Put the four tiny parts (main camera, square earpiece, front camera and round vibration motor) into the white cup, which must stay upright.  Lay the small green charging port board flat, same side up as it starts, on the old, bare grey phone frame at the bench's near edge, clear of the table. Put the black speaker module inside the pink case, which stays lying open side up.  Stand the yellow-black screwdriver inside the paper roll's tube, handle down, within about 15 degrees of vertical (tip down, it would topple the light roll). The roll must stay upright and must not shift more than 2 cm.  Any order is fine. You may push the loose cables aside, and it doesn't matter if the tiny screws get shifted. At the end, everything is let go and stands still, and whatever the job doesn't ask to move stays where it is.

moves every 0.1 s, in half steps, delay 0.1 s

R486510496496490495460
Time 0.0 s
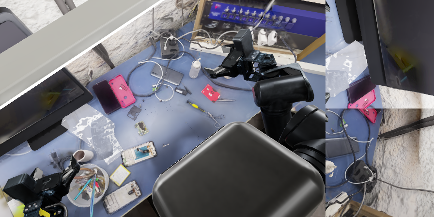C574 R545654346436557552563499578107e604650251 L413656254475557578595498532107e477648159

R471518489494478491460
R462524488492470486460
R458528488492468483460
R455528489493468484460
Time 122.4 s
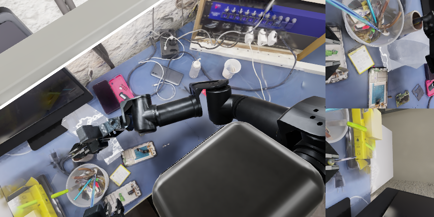C574 R418674255417531453451501587011e547638293 L457677214482586549594500534026e479590116

R502516501
R501512503
R501510498
R500510496
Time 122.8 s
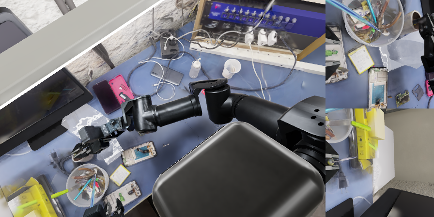C574 R418676256417532453451500587011e546637293 L457677214482586549594500534026e479590116

R500512496
R500510496
R500504496500500500514e496494507
R501500494500498500507e496494507
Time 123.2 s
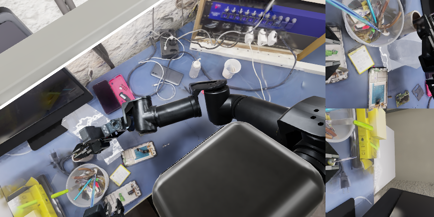C574 R418678256417531453451501587012e546637293 L457677214482586549594500534026e479590116

hold
hold
hold
hold
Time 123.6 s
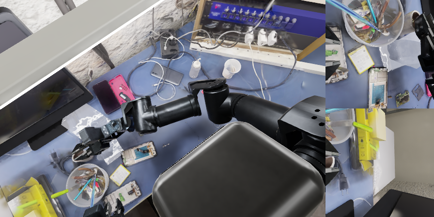C574 R418678256418532453450500587018e545637293 L457677214482586549594500534026e479590116

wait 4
R500492500
R500482500
R498464499
R497456501
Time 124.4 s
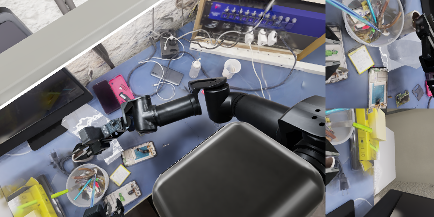C574 R418675255418533453450501587018e546636295 L457677214482586549594500534026e479590116

R497448501
R497442501
R501438503
R504440505
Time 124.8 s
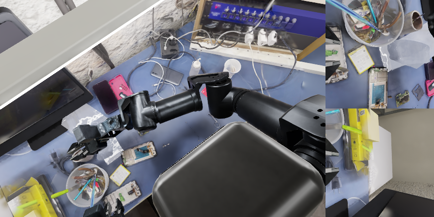C574 R419665255418532452450501587018e547634299 L457677214482586549594500534026e479590116

R519442514
R534442521
R541446528
R543448529
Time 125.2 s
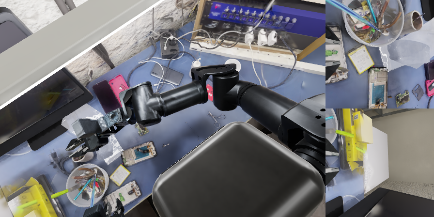C574 R425655259418532452450501587018e552632304 L457677214482586549594500534026e479590116

R524466518
R507486507
R501496498
hold
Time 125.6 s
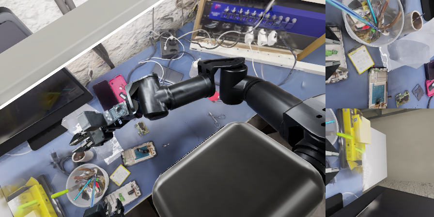C574 R428651261418532453450500587018e555630307 L457677214482586549594500534026e479590116

hold
hold
hold
hold
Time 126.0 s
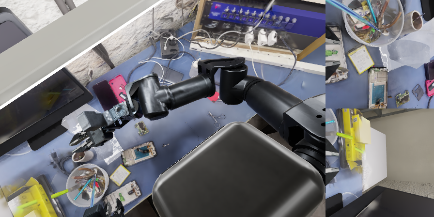C574 R428651261418532453450500587018e556630307 L457677214482586549594500534026e479590116

hold
hold
hold
hold
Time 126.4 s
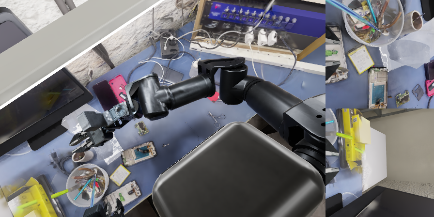C574 R428651261418532453450500587018e556630307 L457677214482586549594500534026e479590116

hold
hold
hold
hold
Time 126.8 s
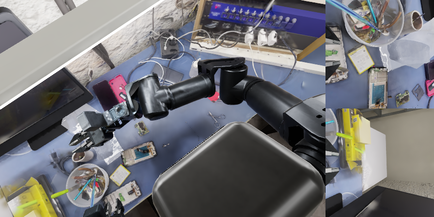C574 R428651261418532453450500587018e556630307 L457677214482586549594500534026e479590116

done
